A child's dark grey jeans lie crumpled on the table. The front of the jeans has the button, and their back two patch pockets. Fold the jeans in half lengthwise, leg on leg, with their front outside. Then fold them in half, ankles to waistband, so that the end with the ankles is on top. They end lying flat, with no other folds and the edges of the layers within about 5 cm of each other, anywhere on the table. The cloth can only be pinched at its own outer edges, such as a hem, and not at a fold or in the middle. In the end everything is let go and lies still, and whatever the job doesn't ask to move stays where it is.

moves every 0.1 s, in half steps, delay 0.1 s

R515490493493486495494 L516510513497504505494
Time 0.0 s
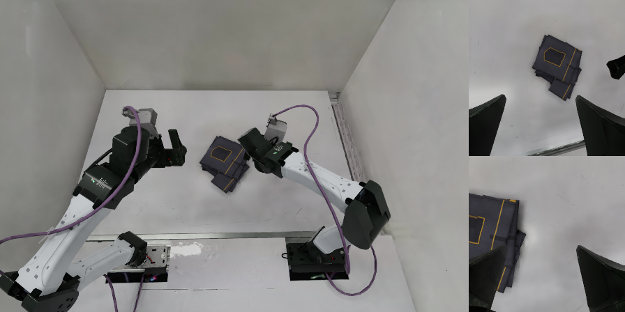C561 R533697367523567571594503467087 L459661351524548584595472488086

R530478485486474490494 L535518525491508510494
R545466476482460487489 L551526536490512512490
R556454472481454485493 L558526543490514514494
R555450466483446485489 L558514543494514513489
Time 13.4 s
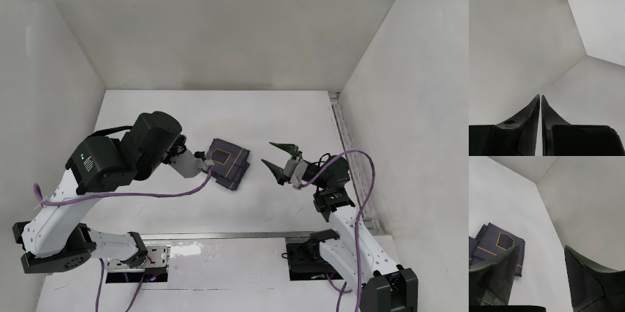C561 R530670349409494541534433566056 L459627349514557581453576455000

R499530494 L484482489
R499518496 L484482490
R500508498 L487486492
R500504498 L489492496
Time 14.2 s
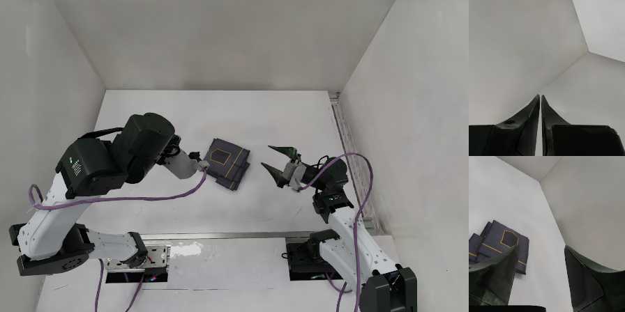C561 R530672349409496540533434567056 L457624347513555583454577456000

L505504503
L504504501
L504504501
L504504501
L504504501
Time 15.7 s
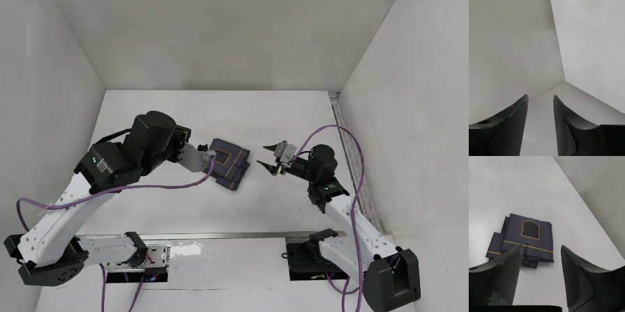C561 R526680355415515550545471584044 L464642355532556576486582445037

R483506531447526509500 L558518531500510427510
R483504531449528509495 L554518529500514429516
R483506529448528507500 L551514526502516429510
R482508527450530506494 L546510523504518428507
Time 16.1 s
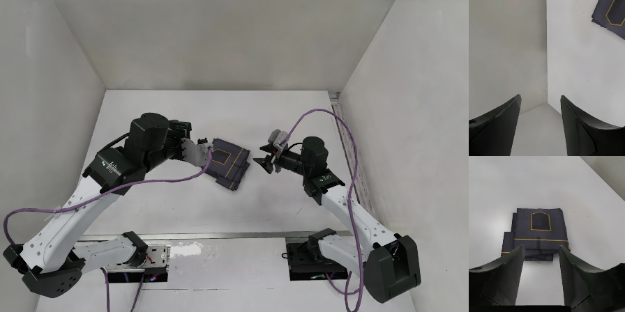C561 R524684358420526554554491584040 L468650359545550574505581442054

R482508525450532504500 L544508519506522428500
R482510523452534504495 L540504511508524430500
R482510523452534504500 L537502506510528429500
R481510521454536502495 L533502492513532431500
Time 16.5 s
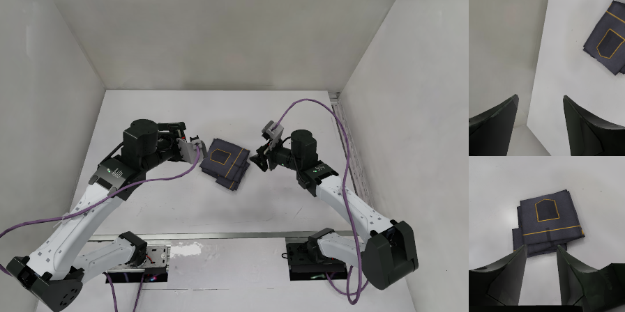C561 R521689360429543556566513574034 L469659362562535571526575440054

R481510521456538501500 L528504483513536435500
R481510519457540499500 L521504470516540440500
R481512517459542499500 L517504459517542446500
R485512517461544496500 L516504449519544454500
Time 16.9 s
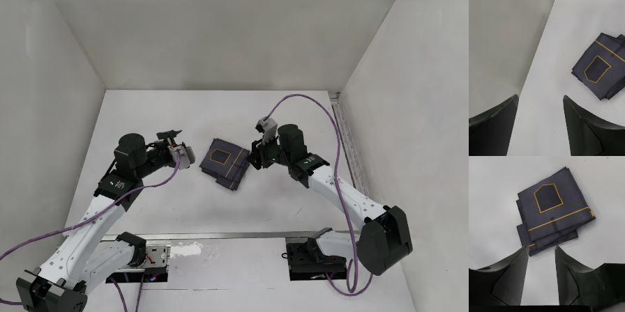C561 R518694361440558555578526558032 L469668359575517564538568437054

R484514515463546494500 L512506441520544460500
R484512515464546492500 L511508435519542468500
R484514513466548492500 L509514434516540475500
R486514513470550489500 L511500445513532484500
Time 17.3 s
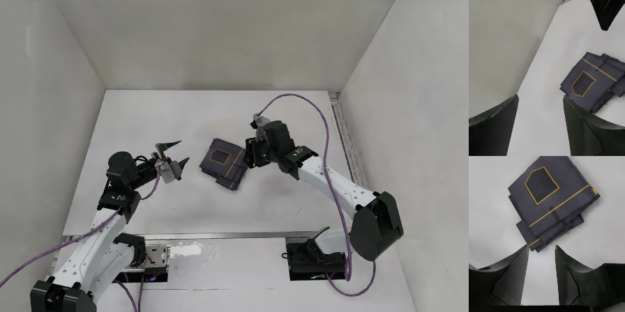C561 R515698362454572552588530537032 L468673352585503553539565435054

R489516508471552487500 L512488462512524490500
R491514508477554484500 L512482476509516494500
R491514508479556481500 L508490485505510495500
R493514507484558478500 L504500489502506498500
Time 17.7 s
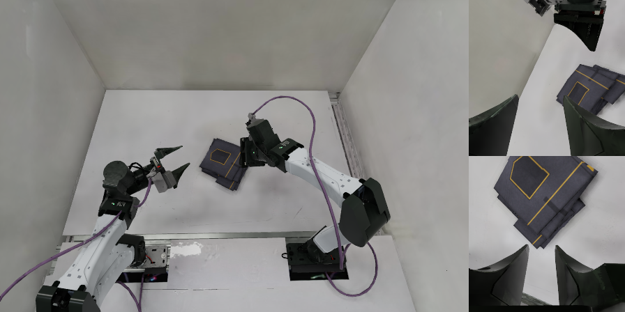C561 R513703361470582549595525516032 L469670350588498548537567436054

R495514507488558478500 L502502489
R499514506494560475500 L501506492
R503510506499560472500 L499506496
R503508508505558469500 L498504498
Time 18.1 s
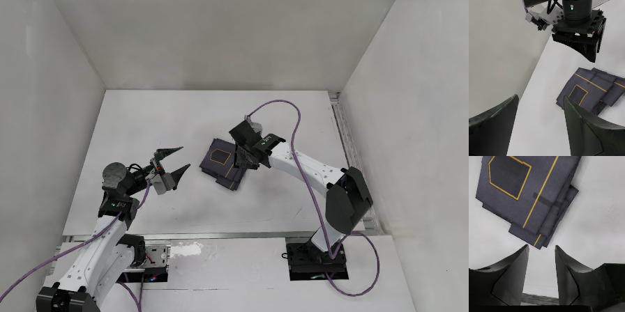C561 R511707361492588547599513492032 L470670348589496546536567435054

R505506507511558468500
R510518509515548471500
R512524510516540477500
R514524512515530483500
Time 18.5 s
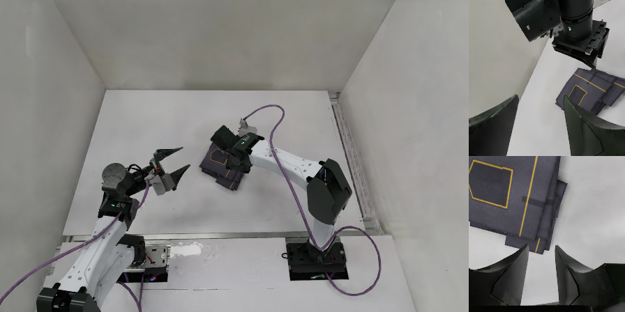C561 R510712360514587548596500473032 L470670348589496546536567435054

R511518514514522489500
R507516515513514492500
R506516511511508494500
R504520510509506494500
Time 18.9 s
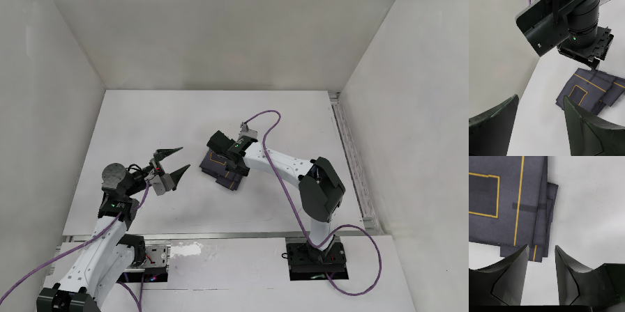C561 R511715361520585549594498466032 L470670348589496546536567435054

R503524508507504495500
R501522508507504495500
R499522508508504497500
R501518508507504495500
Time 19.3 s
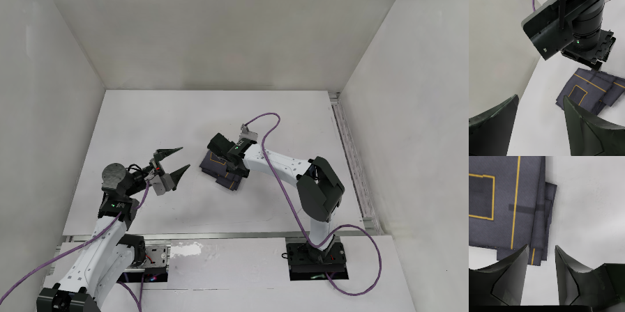C561 R512717361520585549594498466032 L470670348589496546536567435054

R500512510508504497500
R500506510508504497500
R499504508508504497500
R501504508507504495500
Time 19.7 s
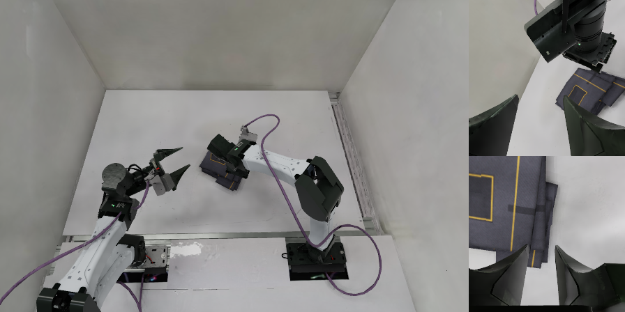C561 R511718362520585550594498465032 L470670348589497546536567435054

R503504508507504495500
R503504506505502495500
R501502504
hold
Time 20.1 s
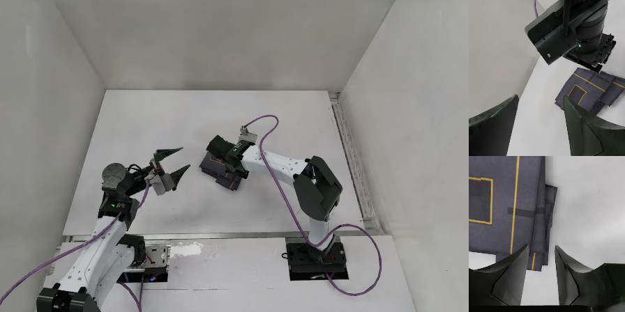C561 R512719362522583551593497464032 L470670348589497546536567435054

hold
hold
hold
hold
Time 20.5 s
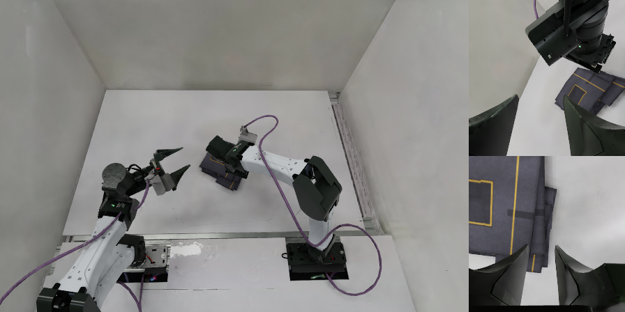C561 R512719362523583552593497464032 L470670348589497546536567435054

R502516500500500500488
R502528498500500500488
R504538497500502500491
R502536498
